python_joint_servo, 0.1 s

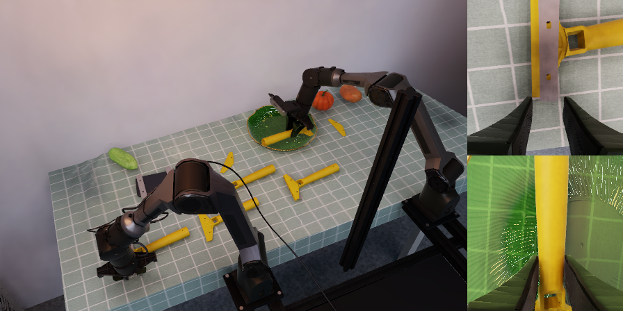R joints 18 136 -107 18 60 -83, 446 -81 33, 1 27 -96, 100 7 3, 23. L joints 70 110 -57 -20 46 92, 150 567 26, 18 -9 -98, -15 -99 7, 29. Camera -459 557 1016, 64 -29 -71, -42 -91 0
right.servo_j([0.315, 2.368, -1.872, 0.310, 1.053, -1.457])
right.gripper.move(0.023)
left.servo_j([1.229, 1.923, -0.988, -0.355, 0.800, 1.604])
left.gripper.move(0.029)

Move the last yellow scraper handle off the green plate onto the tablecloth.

right.servo_j([0.314, 2.323, -1.880, 0.297, 1.095, -1.400])
right.gripper.move(0.019)
left.servo_j([1.200, 1.892, -1.008, -0.338, 0.849, 1.548])
